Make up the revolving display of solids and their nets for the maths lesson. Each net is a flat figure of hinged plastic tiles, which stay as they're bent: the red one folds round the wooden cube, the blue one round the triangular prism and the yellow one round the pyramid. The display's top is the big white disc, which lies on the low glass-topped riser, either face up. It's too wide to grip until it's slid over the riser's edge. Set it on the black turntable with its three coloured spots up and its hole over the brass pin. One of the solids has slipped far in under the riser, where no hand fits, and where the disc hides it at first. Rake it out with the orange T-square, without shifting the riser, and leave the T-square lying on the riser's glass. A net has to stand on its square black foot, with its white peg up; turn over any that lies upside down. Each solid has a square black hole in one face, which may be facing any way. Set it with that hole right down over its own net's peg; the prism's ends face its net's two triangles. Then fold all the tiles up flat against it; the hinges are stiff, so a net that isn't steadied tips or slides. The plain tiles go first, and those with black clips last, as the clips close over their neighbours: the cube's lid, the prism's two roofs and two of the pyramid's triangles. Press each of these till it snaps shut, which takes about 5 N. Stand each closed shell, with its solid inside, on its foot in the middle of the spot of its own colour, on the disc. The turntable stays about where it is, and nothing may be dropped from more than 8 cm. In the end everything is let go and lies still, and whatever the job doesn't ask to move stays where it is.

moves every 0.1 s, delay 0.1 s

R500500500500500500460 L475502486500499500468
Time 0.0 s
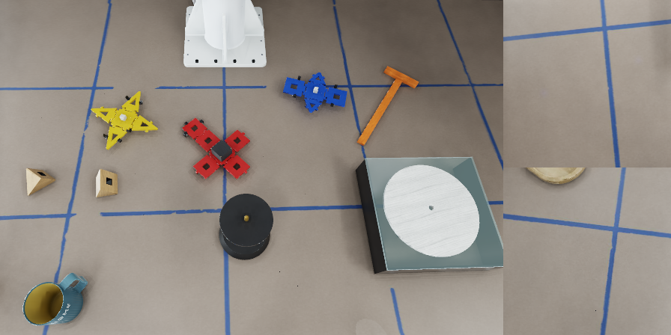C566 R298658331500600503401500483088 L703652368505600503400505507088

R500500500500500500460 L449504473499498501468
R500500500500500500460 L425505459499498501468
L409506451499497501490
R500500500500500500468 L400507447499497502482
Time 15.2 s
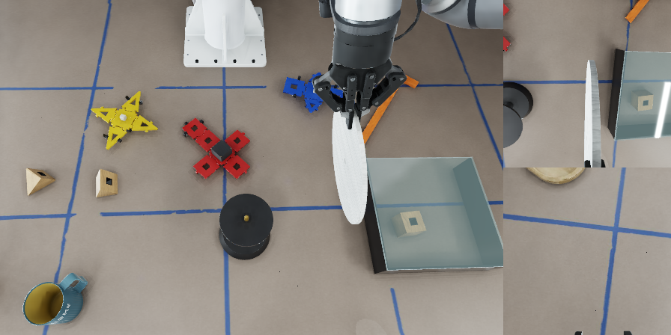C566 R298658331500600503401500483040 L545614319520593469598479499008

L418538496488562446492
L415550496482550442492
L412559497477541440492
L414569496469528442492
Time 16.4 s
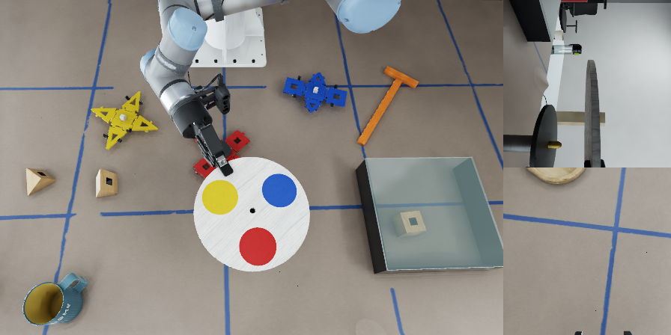C566 R298658331500600503401500483040 L496657313555504417502400497008

L495514499
L498507499
L499503499
hold
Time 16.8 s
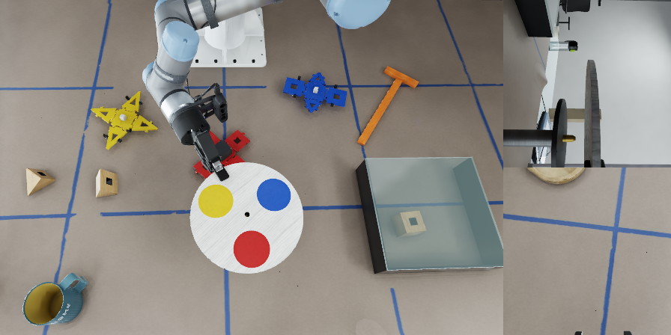C566 R298658331500600503401500483040 L495662313554500416500400500008

hold
hold
hold
L500501500
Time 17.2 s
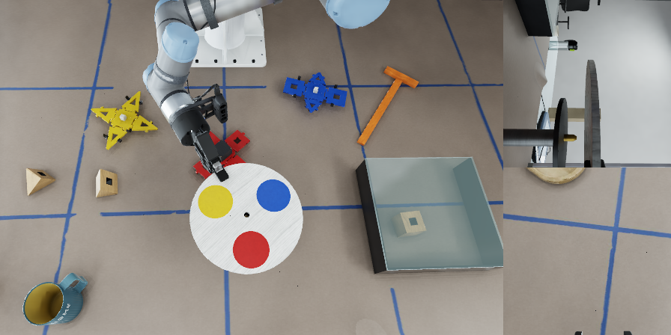C566 R298658331500600503401500483040 L495662313554500416500400500008

L500502501
L500504501
L500505501
L500509501
L500512501
L500516501
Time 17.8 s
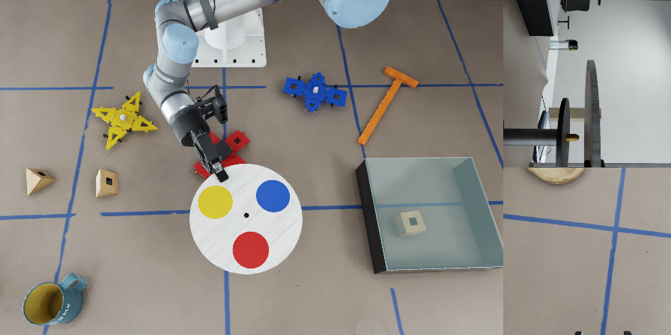C566 R298658331500600503401500483040 L494663313554500416500400500008

L501518501
L501518501
L501517500
L501512500
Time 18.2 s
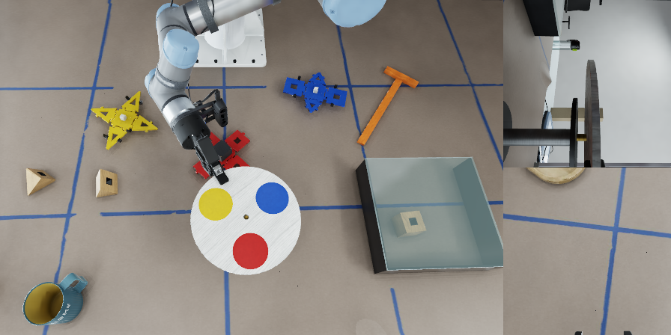C566 R298658331500600503401500483040 L494667313554500416500400500008

L500508500
L500505500
L500503501
hold
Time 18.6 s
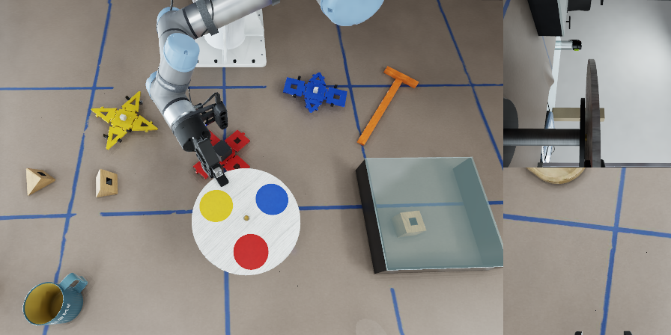C566 R298658331500600503401500483040 L494670313554500416500400500008

hold
hold
hold
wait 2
R526495507500491493500 L500499500500500500532
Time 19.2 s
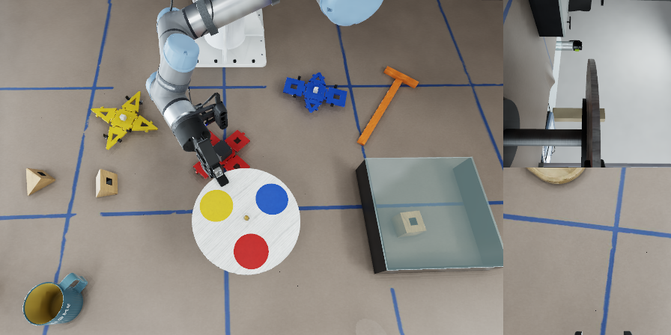C566 R298658331500600503401500483040 L494670313554500416500400500008

R553489513499482486500 L500499500500500500532
R578484520498473480500 L500499500500500500532
R594481524496468475500 L500499499500500500532
R602479527494465473500 L493500511500500500522
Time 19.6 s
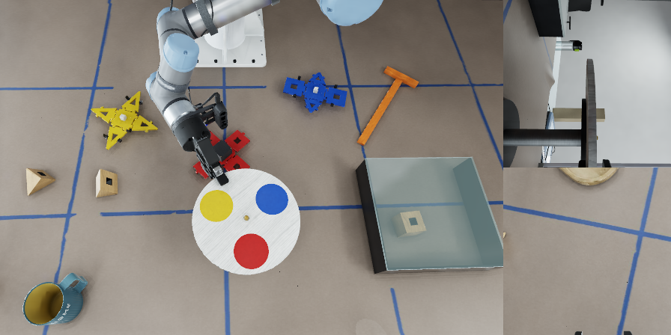C566 R308656333509600503405509471040 L494670313554500416500400500026

R606477528492464472500 L485500523500500500506
R607476529490464472500 L481493531499500508500
R608476529488464471500 L480486535498499515500
R608476530486464471500 L486469531496498531500
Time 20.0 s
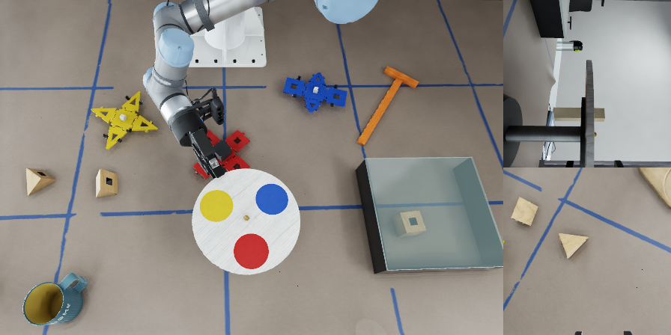C566 R333651339530595503421527444040 L492669317554501416501400500040

R608476531485465471500 L493455526494496545500
R607476532483466471500 L499444521492492556500
R606477533481468472500 L502437518491489563500
R607476532479469471500 L504433516491485565500
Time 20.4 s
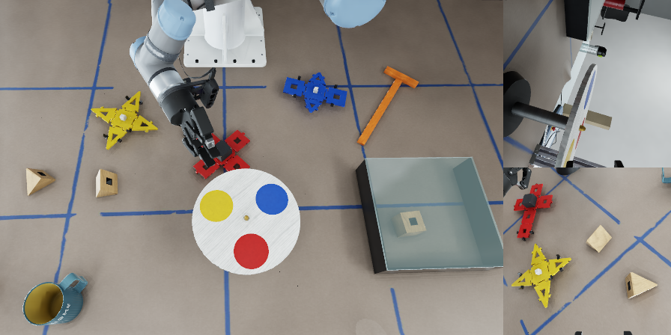C566 R360645345551586503449533421040 L488660324554515417534406505040

R607476533477470471500 L506430514491482566500
R609475532475471470500 L506432514492478565500
R610475532473472470500 L505433515492475565500
R609474532472474470500 L505440516493470563500
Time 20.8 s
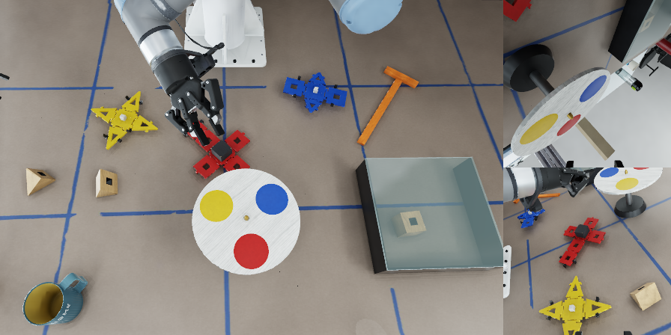C566 R385640352569572503478525406040 L489643328551538423576438520040

R609474531471476470500 L505445517494467562500
R582480524478483477500 L508455529496463560500
R556485517485489484500 L509460541497460559500
R532490510492494490500 L510486545498457556500
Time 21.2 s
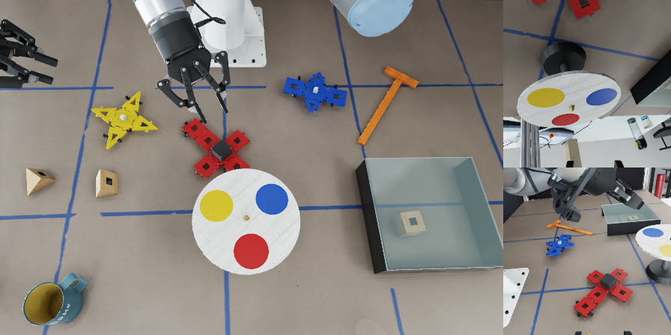C566 R410635359583556504501506400040 L491630333544560433588485544040

R516494505496497495500 L510510544500454554500
R508497503498498497500 L509533537502451550500
R504498501 L507547529503448548500
L505557523505446545500
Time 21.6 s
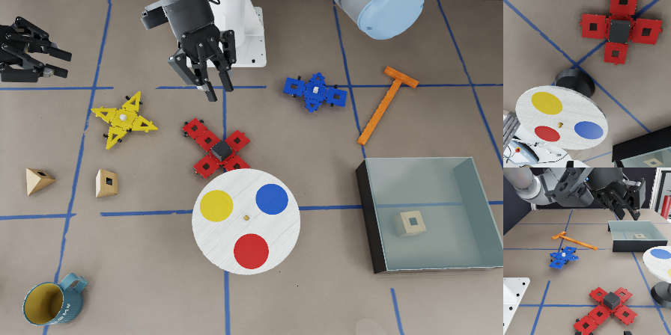C566 R416633361586550504505500400040 L493630343534578448564521574040

L504564519507444542500
L503569516509442539500
L503572515511440536500
L504574514513439533500
